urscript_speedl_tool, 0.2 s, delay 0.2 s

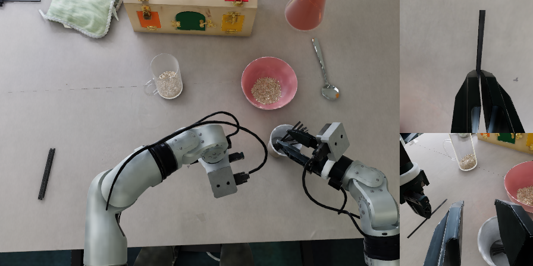R 168 698 154, -75 35 57, 66 27 70, 27. L 28 801 110, 10 98 -17, -96 5 -29, 3. Camera 860, -1 97 23, 100 1 0

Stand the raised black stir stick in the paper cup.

speedl(in_tool([-0.014, -0.074, 0.032, 0.13, 0.32, -0.04]), a=5) # right
rq_move(167) # right
speedl(in_tool([-0.017, 0.008, -0.087, 0.23, 0.25, -0.63]), a=5) # left
rq_move(255) # left
